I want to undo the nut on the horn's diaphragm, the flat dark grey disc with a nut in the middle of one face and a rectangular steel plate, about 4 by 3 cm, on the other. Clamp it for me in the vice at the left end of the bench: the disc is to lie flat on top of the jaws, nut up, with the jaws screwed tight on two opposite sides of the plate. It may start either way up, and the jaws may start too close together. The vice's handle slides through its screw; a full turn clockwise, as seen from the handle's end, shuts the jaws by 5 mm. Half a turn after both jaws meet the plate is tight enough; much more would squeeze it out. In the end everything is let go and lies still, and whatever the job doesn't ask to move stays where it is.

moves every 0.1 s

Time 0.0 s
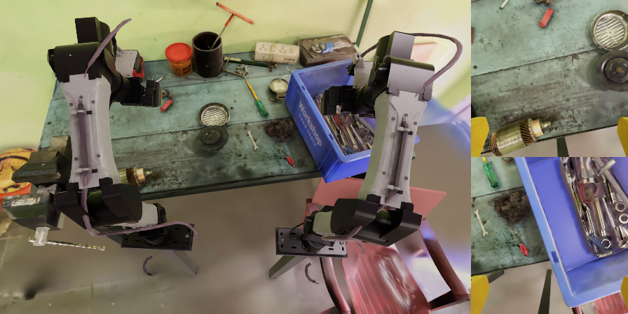C560 R569638364502588547600500496094 L434638370504589546600498495094

L505506502499500499493
L510512503499500499493
L517521506499500498500
L523525507499499497500
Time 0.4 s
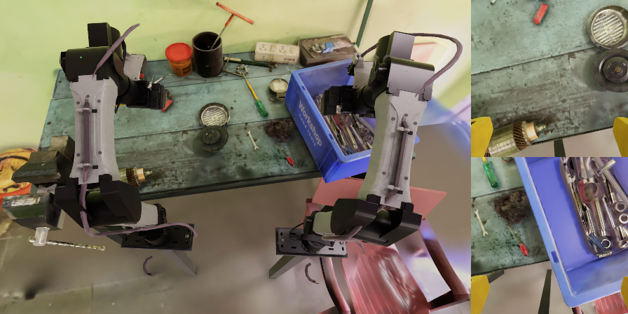C560 R569638364502588547600500496094 L437644372506590543600496494088

L523522504499498497500
L523521504499498496500
L524522505500497496500
L523522504500497496500
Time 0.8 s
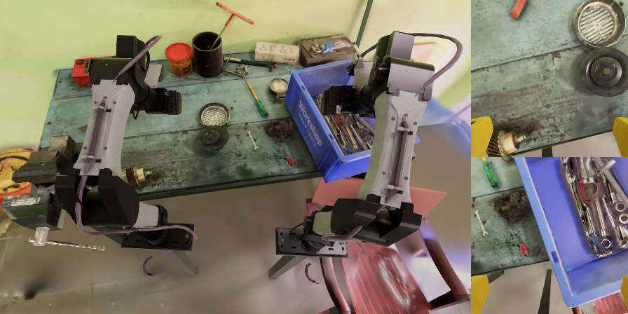C560 R569638364502588547600500496094 L446654375510591540599492494088

L524523504499497496500
L524523505499497496500
L523523506499498497500
L523527507498498497500
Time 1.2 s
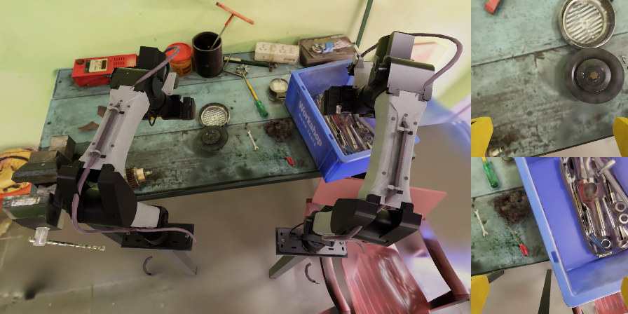C560 R569638364502588547600500496094 L455663377513591539599488494088

L524530508497498496500
L524530507496498496500
L524530506496498496500
L526530507497498496500
